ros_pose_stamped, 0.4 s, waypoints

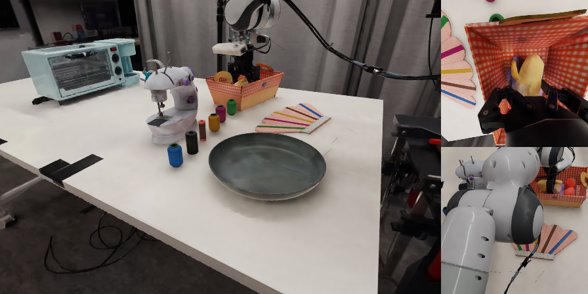R 688 -378 45, 0 0 -100, 92 -40 0, 75. Camera 390 518 320, 36 -80 -49, -92 -39 -3
pose: {position: {x: 0.6883, y: -0.3777, z: 0.0449}, orientation: {x: -0.838, y: -0.546, z: 0.002, w: 0.001}}
gripper: {position: 0.0754}

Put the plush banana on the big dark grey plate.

pose: {position: {x: 0.6883, y: -0.3777, z: 0.0469}, orientation: {x: -0.835, y: -0.550, z: 0.002, w: 0.001}}
gripper: {position: 0.0316}
